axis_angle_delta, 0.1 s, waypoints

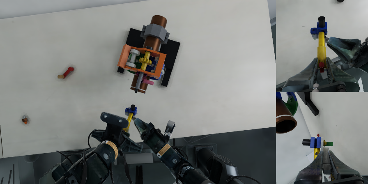R 187 -5 131, 63 61 -47, -61 2 -79, 12. L 167 46 188, 11 -21 -97, -29 -94 17, 19. Camera 296 -17 696, 2 1 -100, -5 -100 -1

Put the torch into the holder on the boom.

right position: 0.0 0.3 0.1; rotation: 0.76 0.15 0.63 0.6; gripper: 0.0
left position: 0.2 0.0 0.2; rotation: -0.44 -0.43 -0.79 1.3; gripper: 0.1
